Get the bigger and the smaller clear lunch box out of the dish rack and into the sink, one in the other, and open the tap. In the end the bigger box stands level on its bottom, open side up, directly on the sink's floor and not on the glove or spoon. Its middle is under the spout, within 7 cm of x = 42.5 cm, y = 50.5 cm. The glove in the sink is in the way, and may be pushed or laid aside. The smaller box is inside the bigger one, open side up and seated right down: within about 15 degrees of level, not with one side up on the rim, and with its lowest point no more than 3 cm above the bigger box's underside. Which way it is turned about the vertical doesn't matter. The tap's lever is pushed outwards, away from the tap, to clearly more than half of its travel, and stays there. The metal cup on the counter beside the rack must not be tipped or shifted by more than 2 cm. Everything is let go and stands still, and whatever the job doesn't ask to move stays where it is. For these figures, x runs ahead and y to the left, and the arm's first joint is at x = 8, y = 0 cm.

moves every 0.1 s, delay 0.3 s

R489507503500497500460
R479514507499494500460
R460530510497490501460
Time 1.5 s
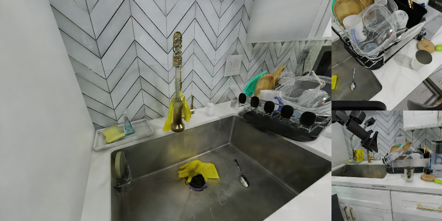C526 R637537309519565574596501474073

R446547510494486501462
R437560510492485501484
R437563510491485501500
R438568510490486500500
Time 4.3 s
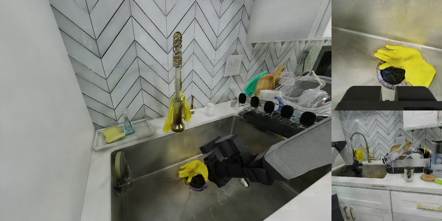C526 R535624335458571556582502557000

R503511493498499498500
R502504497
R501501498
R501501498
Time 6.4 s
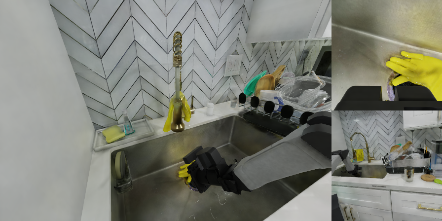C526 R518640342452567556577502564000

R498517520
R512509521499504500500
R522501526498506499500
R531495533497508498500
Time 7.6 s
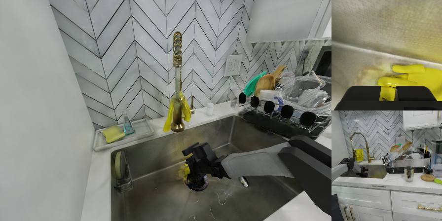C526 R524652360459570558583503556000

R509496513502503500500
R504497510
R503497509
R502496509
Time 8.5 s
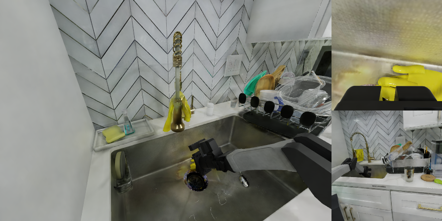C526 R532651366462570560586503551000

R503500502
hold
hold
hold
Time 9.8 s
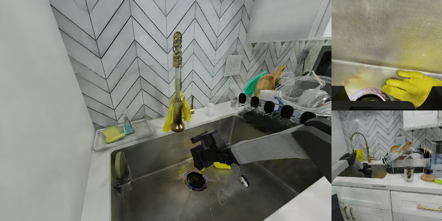C526 R533635367462566565587502549045

R557444464499513503500
R555436468501517505500
R546424475505522509500
R541417478507525511500
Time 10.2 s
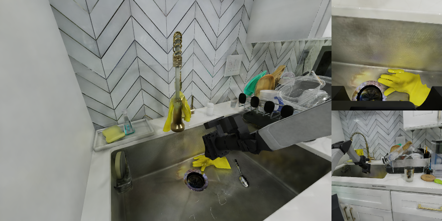C526 R546613357465564568589502545045

R540417479508528512500
R542422479507530513500
R545426480507532513500
R546428480507533513500
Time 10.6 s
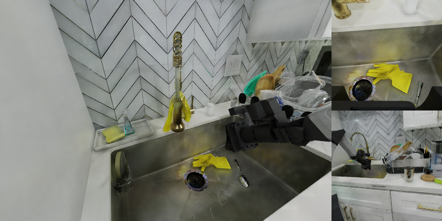C526 R562593349477561576597505526045

R549430480508535513500
R551432481510536514500
R554437483511537514500
R555440486512538514500
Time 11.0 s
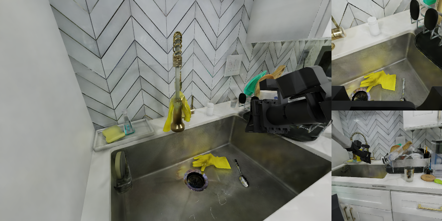C526 R575571343496556583599513496045

R557444489514539514500
R557443492518539515500
R560446492519538515500
R562451491519538514500
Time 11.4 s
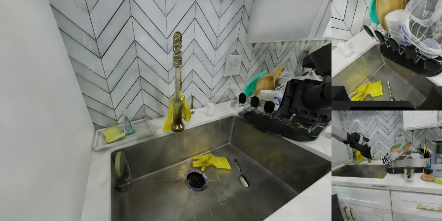C526 R593557337523554581590521461045

R565461496519536513500
R566468501519534512500
R556482509516525510500
R545494518512516507500
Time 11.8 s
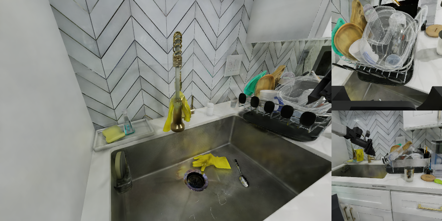C526 R613547334549549572565534432045

R527504519508507505500
R515509515504502503500
R503502509503499503500
R497498504503498503500
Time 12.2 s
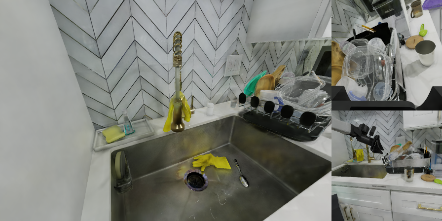C526 R633543337565544562542548423045

R496495502503498502500
R496494502503498502500
R497494502503498502500
R497494502503498502500
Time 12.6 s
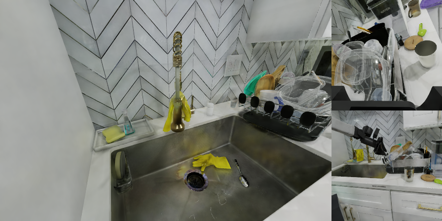C526 R636546339565544561540549422045

R497494501503498502500
R498495500
R499495499
R500495498
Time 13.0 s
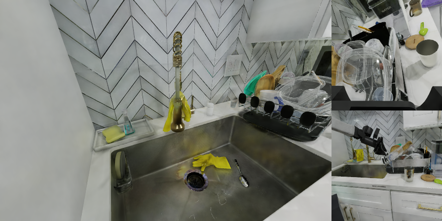C526 R635546340564544562540550423045

R500496498
R500496498
R500496498
R500498498
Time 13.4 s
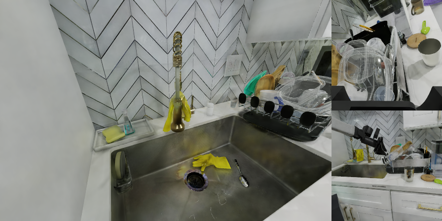C526 R635546341563545563541551424045

hold
R500502499
R500503499
R500503499
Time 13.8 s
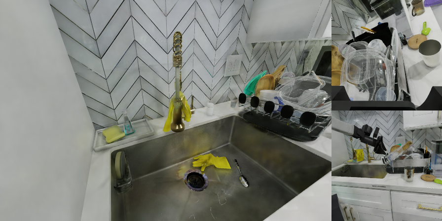C526 R635544340563544564541552425045

R500503499
R500503499
R500503499
R500503499
R500503499
R510508508498501500500
R520513516
R527519525
R527524531496499501500
R519520529497497501500
R514511527499496500500
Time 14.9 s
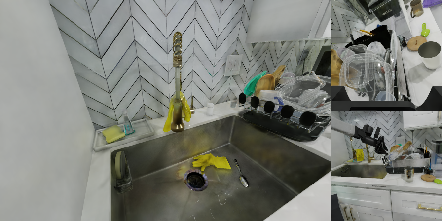C526 R639546342565543563539553424045

R507503520500496500500
R502500516500497499500
R500499512
R500499511
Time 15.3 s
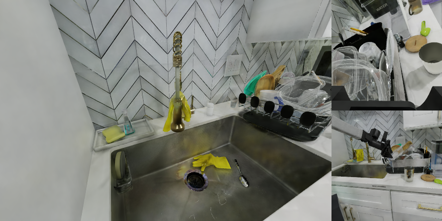C526 R646553347564546561538551423045

R500500511
R500500511
R500500508
R500501504
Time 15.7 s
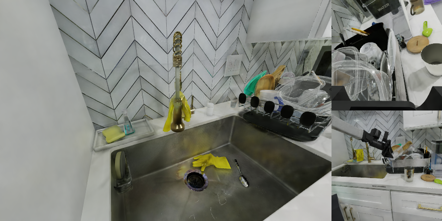C526 R647553348564545562538551423045

R500500502
hold
hold
hold
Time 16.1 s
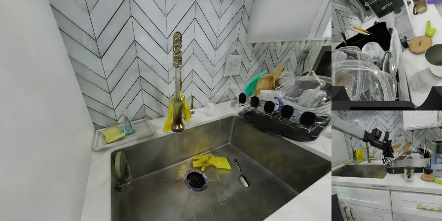C526 R647553351563545563540551423045

hold
R500500500500500501460
R500500500500500501460
R500500500500500500471
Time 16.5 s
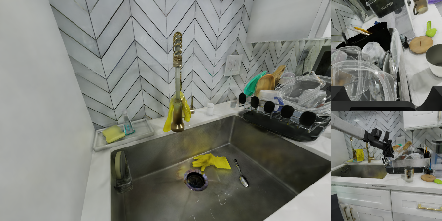C526 R647553351563545563540551424045

R500501500499500500489
R500501499499500500489
R500501499499500500489
R499491497501500500490
